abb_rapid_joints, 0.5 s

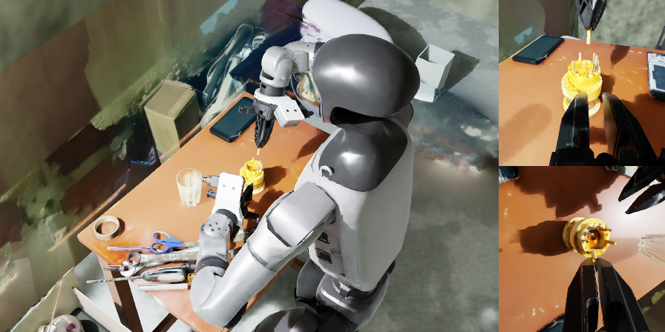R joints -58 -59 50 14 0 -48 71, 251 -105 109, -10 45 -89, 36 85 39, 3. L joints -26 49 -59 -2 -38 -16 -22, 223 -22 69, 26 -94 -21, -96 -27 1, 12. Camera -278 606 1049, 41 -52 -75, -79 -61 -1
T_ROB_R: MoveAbsJ [-57.9,-59.2,50.2,13.6,0.5,-47.6,70.7], vmax, fine, tool0;
T_ROB_R: g_MoveTo 2.8;
T_ROB_L: MoveAbsJ [-26.4,48.7,-59.5,-1.5,-37.9,-15.8,-21.7], vmax, fine, tool0;
T_ROB_L: g_MoveTo 12.0;

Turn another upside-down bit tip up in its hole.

T_ROB_R: MoveAbsJ [-57.6,-58.9,50.2,13.8,0.0,-47.6,70.3], vmax, fine, tool0;
T_ROB_R: g_MoveTo 0.0;
T_ROB_L: g_MoveTo 11.5;
